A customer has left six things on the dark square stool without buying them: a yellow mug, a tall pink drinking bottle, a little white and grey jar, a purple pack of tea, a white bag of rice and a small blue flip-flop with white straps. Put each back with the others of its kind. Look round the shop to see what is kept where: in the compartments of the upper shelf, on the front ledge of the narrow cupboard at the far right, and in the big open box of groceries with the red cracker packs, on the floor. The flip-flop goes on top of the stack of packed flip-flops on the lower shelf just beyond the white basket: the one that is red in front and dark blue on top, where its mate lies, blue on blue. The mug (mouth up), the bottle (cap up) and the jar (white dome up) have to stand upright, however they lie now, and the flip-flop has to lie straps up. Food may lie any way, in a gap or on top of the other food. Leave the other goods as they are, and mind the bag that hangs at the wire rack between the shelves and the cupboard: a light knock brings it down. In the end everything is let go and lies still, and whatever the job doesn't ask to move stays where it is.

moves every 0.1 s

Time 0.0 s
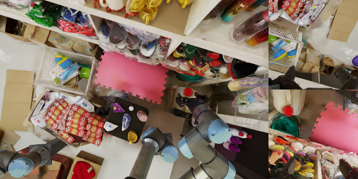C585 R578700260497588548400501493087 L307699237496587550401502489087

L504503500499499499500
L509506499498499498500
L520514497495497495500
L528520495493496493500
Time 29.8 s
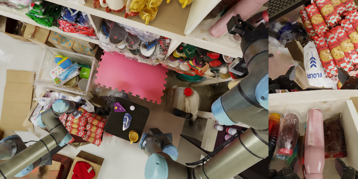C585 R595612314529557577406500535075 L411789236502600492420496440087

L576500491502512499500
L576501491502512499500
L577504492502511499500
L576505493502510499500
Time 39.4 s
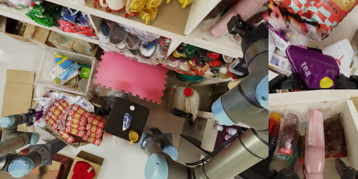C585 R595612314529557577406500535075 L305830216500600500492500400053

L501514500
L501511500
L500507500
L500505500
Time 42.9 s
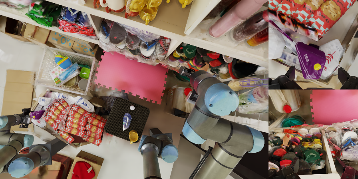C585 R571669282512591541406498534075 L305814216500600499492499400087

R470562462486498506500
R470562462486498505500
R471562462486498505506
R470563462487498505506
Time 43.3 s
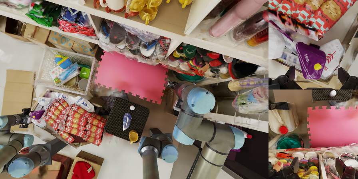C585 R560692268505597524405497532077 L305814216500600499492499400087

R471563462487498505508
R471563462486498505500
R472563461486498505505
R472563461486498505500
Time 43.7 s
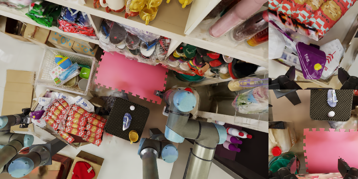C585 R550715255499600507405497531084 L305814216500600500492500400087

R473562460486499505500
R473562461486499504500
R474562459486499504500
R474562459486498504500
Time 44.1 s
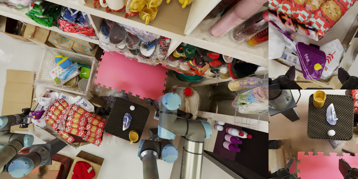C585 R541737240493599490405497530086 L305814216500600500492500400087

R475561458485498505500
R475560457485499505500
R475560456484499505500
R475559455484500504500
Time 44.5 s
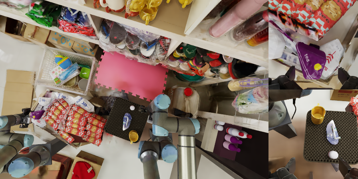C585 R532759225488595471404497529086 L305814216500600500492500400087

R475558454484500504500
R476557452484500504500
R476556450483500504500
R477554450482501504500
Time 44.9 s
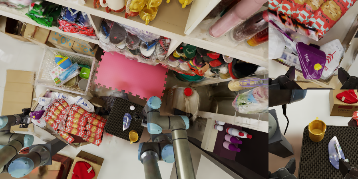C585 R523780208483586452405498530086 L305814216500600500492500400087

R479547453483502504500
R481542457484502504500
R484532466487502503500
R487526471489502502500
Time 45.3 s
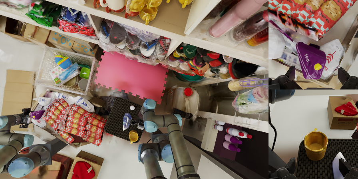C585 R516794193478575437405499533086 L305814216500600500492500400087

R491516481493502502500
R494511486495501501500
R497505494
R499502497
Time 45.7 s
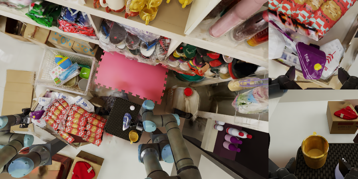C585 R514798189476571433406500534086 L305814216500600500492500400087

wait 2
R499503496
R498506492
R494515484
R492520478
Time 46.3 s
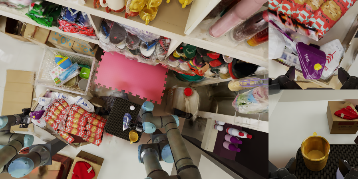C585 R513801186476571433406500534086 L305814216500600500492500400087

R491524475
R493522477
R494519481
R494517483
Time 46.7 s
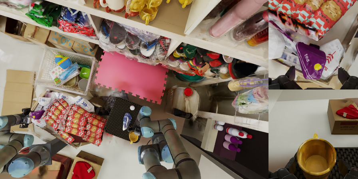C585 R511809178476571433406500534086 L305814216500600500492500400087

R495513487
R496511489
R498507493
R498505495
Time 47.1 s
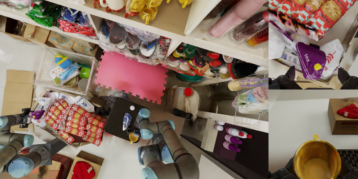C585 R509812174476571433406500534086 L305814216500600500492500400087

R499502497500500500460
R499501498500500500460
R500500499500500500460
R500500500500500500460
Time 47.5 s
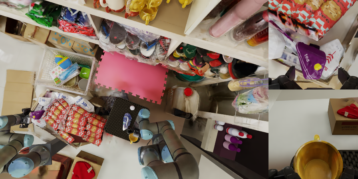C585 R509813174476571433406500534073 L305814216500600500492500400087

R500500500500500500460
R500500500500500500460
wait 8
R500497500
R500493500
R500484501
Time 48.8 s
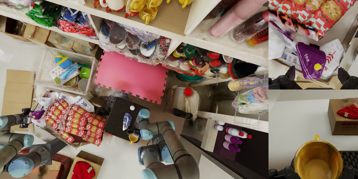C585 R509811174476570433406501534073 L305814216500600500492500400087

R500477502
R498466507501502500490
R496459512501504499490
R490452528502511497490
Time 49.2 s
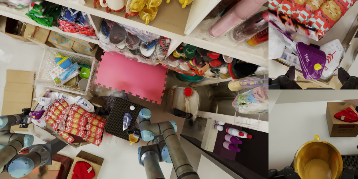C585 R508799176475571434407501537073 L305814216500600500492500400087

R486451538502516496490
R483451553503523494490
R483453559503526494490
R486452564503529493490
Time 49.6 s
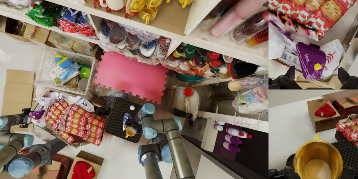C585 R503782195463575446421506561073 L305814216500600500492500400087

R489452563503529493490
R493449562503529493490
R495448561503529493490
R499445559503529494490
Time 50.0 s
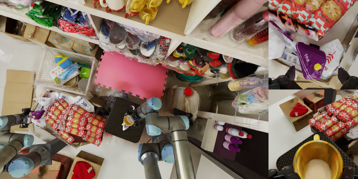C585 R500764217453581464449509586073 L305814216500600500492500400087

R502444558503529494490
R506442556503529494490
R508441555503530494490
R511440553503530494490
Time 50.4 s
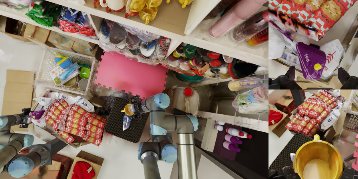C585 R502743237450585485484508598073 L305814216500600500492500400087

R513439552504531495490
R516439550504531495490
R518438549505531496490
R520438548505531496490
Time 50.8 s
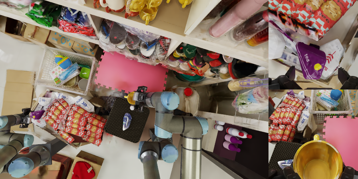C585 R508721255454588508523503597073 L305814216500600500492500400087

R521437547506532497490
R523437546506532498490
R525438546506532499490
R526439546506532499490
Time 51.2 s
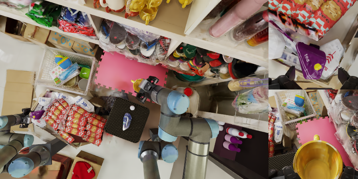C585 R516699271464588531559495581073 L305814216500600500492500400087

R527439546506533500490
R527439546507533501490
R528439546508532503490
R528441547509533503490
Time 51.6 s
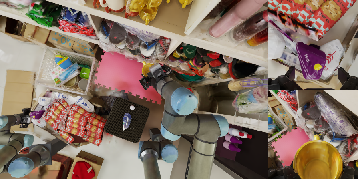C585 R527677288480584551586491550073 L305814216500600500492500400087

R528442549509533504490
R527446551509534505490
R527447553509533506490
R524456552509531506490
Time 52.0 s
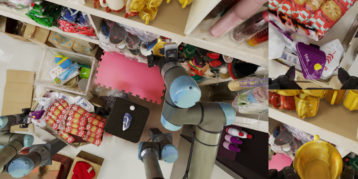C585 R537658306499577564599493509073 L305814216500600500492500400087

R521462550508529505490
R515475542507523504490
R511481537505520503490
R507490524504512502490
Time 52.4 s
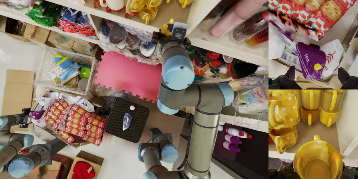C585 R542648321515572568598499480073 L305814216500600500492500400087

R504493517502509502490
R502497507501503501490
R500499504
hold
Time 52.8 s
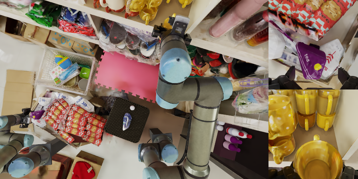C585 R543647324518571568597500475073 L305814216500600500492500400087

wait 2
R501500504
R502500508
R505502520
R508503528
R509505534
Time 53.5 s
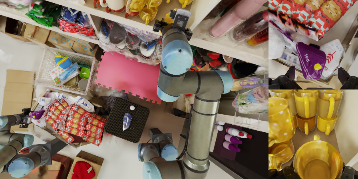C585 R545648331517571568597500475073 L305814216500600500492500400087

R509505534
R508505531
R508505528
R506507522
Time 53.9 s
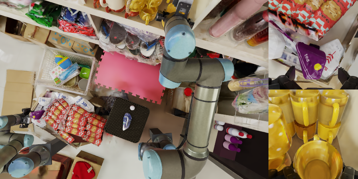C585 R547650341517571568597500475073 L305814216500600500492500400087

R505509518
R503511511
R503511507
R502509503
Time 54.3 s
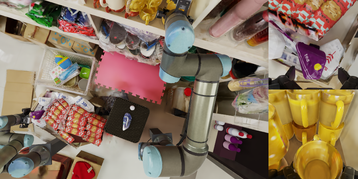C585 R548654345517571568597500475073 L305814216500600500492500400087

R502505501
R501501500500500500515
R501500500501500500515
R500499500501500500515
